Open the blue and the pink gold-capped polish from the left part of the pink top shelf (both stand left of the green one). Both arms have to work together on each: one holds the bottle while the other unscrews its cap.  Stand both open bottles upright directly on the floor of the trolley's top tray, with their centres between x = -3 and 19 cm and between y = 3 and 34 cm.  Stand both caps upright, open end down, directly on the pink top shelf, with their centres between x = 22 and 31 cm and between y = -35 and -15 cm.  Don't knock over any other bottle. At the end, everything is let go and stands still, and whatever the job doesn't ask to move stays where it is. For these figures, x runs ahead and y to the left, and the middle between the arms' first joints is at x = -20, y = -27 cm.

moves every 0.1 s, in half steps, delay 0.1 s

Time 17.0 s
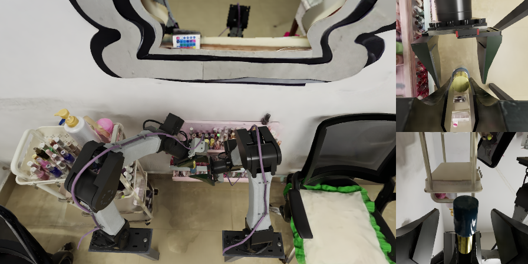C556 R491711345406535497503499400059 L495699345570571494493498400020

R500500502500500500460
R500500500500500500460
R500500502500500500473
R500500502500500500473
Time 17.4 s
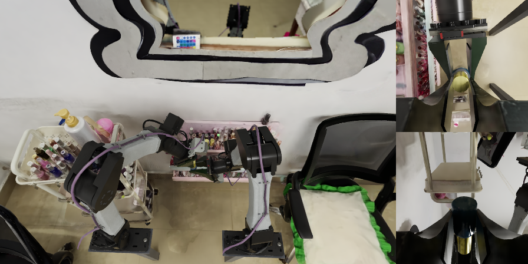C556 R491711344406535497503499400027 L495699345570571494493499400020

R500500502500500500473
R500500500 L500500502500482502490
L500498502500466502490
L498500502500450500490
L498502504498442498490
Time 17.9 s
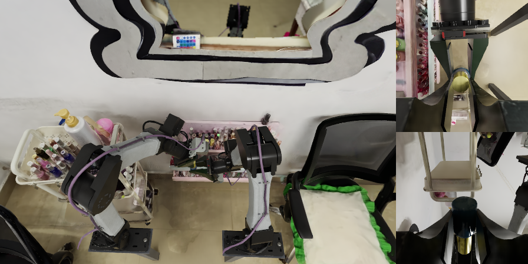C556 R491711344406533496504499400027 L495698345569572500500500400020

R500506502 L498504506496438498490
R500506502 L499504508496436498490
R502506502 L499504508498436498490
R502506502 L499502508498434496490
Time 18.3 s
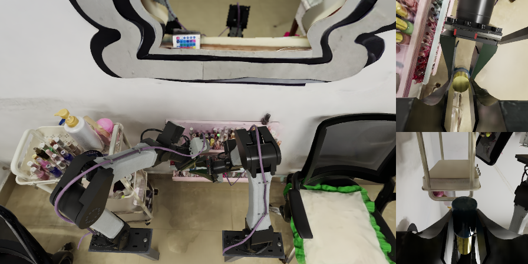C556 R490710344406533496504499400027 L495698345566573519527501404020

R502506502 L497502508498434496490
R502506502 L498502506498434494490
R502506502 L498502506500434494490
R500506502 L498502506500434494490
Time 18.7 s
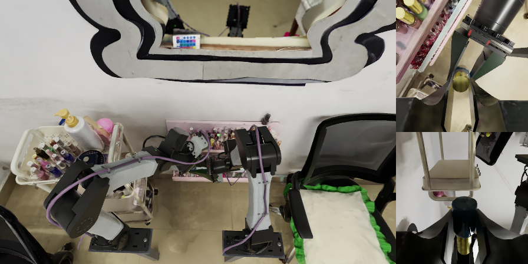C556 R490710344406533496504499400027 L495698345557573538554501416020

R502506502 L496502506500434494490
R502506502 L496500506500436494490
R500506502 L496500506502436494490
R500506502 L496500506502434494490
